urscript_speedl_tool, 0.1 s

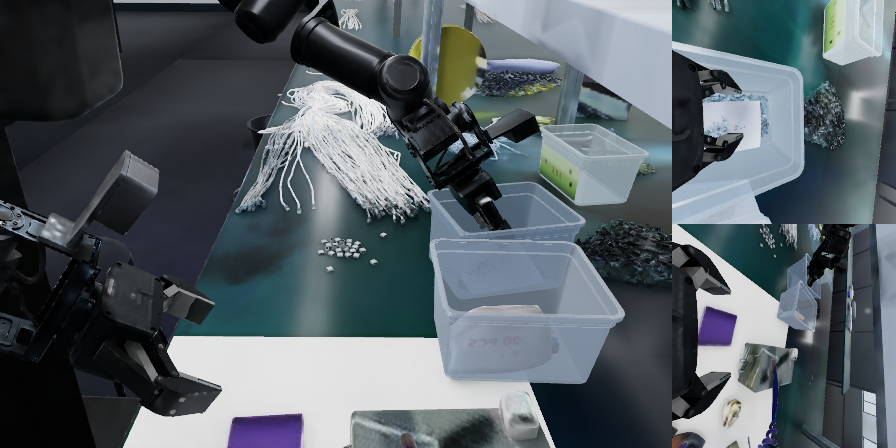R -100 338 386, 78 59 20, 23 2 -97, 107. L 264 437 808, 52 85 10, 20 -1 -98, 63. Camera 507, 0 46 89, 100 0 0

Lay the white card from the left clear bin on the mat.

speedl(in_tool([0.000, 0.000, 0.000, 0.00, 0.00, 0.00]), a=5) # right
rq_move(0) # right
speedl(in_tool([-0.006, 0.001, 0.023, -0.02, -0.02, -0.02]), a=5) # left
rq_move(103) # left
